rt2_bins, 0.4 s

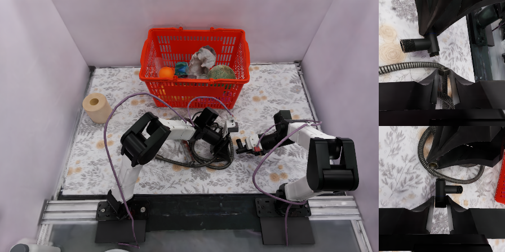R 231 -199 51, 3 78 -62, 92 21 32, 26. L 208 -118 34, -35 -82 -45, -86 9 51, 23. Camera -185 28 947, 51 1 -86, -1 -100 -3

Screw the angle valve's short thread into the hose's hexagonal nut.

0 122 133 143 106 77 143 255 128 129 139 121 145 117 255
